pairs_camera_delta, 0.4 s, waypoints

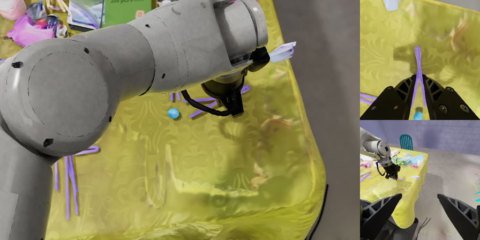R 404 7 558, -38 -44 81, 88 -44 18, 82. L 77 -44 847, 6 34 94, 34 88 -34, 14. Camera 792, 0 -37 -93

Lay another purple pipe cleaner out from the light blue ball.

L: position x=+0 y=+1 z=+5 rotation rx=-0.1 ry=+0.1 rz=+0.4 grip=+13
